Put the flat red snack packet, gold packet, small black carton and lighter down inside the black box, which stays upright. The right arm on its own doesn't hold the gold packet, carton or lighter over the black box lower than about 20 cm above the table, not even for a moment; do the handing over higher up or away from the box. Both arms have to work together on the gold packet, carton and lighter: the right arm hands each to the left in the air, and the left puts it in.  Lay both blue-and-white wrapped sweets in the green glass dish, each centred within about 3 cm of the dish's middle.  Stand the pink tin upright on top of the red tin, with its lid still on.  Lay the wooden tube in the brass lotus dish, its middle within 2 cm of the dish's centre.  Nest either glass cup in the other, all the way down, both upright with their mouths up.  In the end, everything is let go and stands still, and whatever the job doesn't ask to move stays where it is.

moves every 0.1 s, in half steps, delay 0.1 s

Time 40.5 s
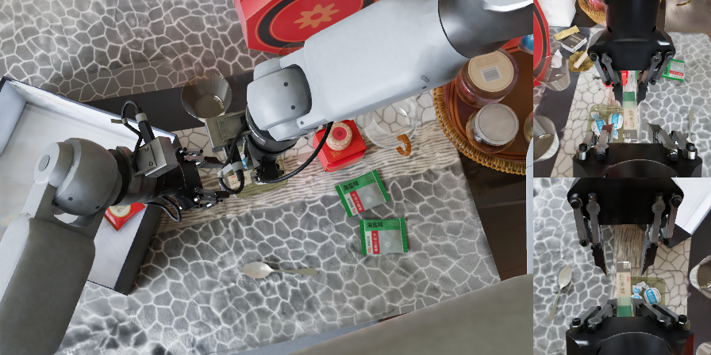C575 R491763321485599494469501595020e561619326 L484761320558579520532500405045e411703219

L510516502
L510516502
L512516502
L508510500500500500463
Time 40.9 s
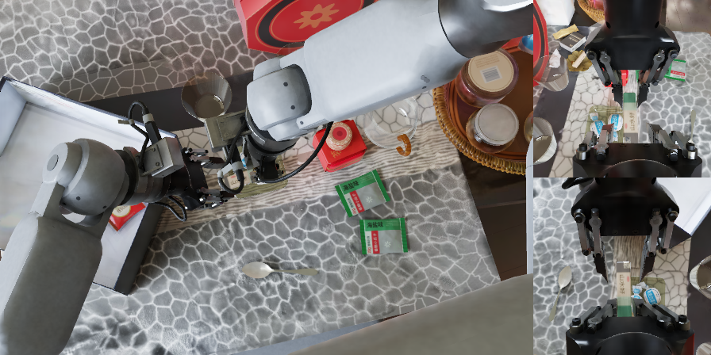C575 R491763321485599494469501595020e561619326 L486764320558579520532500405045e412704220

L504506499500500500463
L502504500500500498473
L502502498500500498489
L502502498500500500489
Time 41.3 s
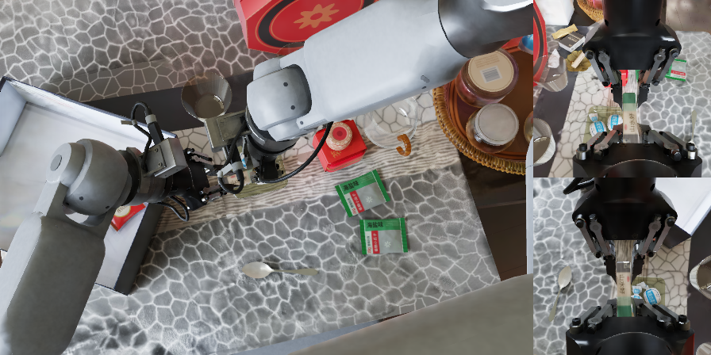C575 R491763321484599494469501595020e561619326 L486764320559578520532500405020e413704220

L502502498500500500489
hold
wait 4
R502500500500500500521
R500500500500500500521
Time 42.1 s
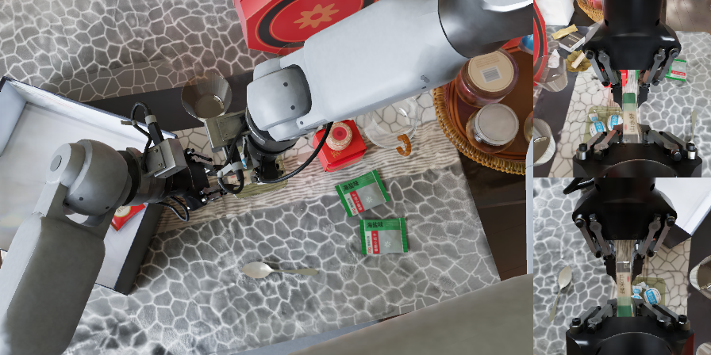C575 R491763321485599494469501595022e561619326 L486764320559579520532500405020e413704220

R500500500500500500516
hold
hold
hold
